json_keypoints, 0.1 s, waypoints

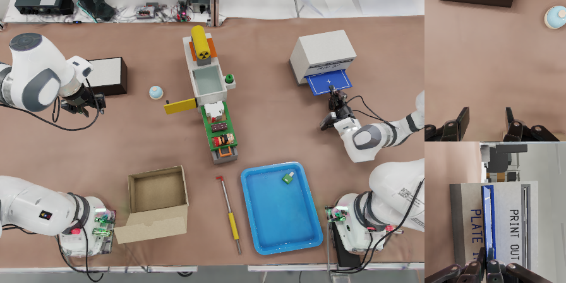R 532 -513 74, 98 19 1, -1 0 100, 3. L 333 445 252, 0 0 -100, 22 -98 0, 46. Camera -86 18 1053, 35 1 -94, -1 -100 -1
{"right": {"points": [414.6, -535.7, 72.3, 532.5, -512.5, 62.1, 532.2, -512.6, 85.2]}, "left": {"points": [332.7, 445.5, 372.2, 339.8, 412.8, 252.3, 325.4, 477.6, 252.1]}}

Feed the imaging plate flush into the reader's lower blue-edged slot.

{"right": {"points": [418.9, -536.0, 74.5, 536.3, -511.3, 65.0, 536.2, -511.3, 85.4]}, "left": {"points": [332.7, 445.2, 372.2, 339.3, 412.5, 252.2, 324.6, 477.2, 252.2]}}
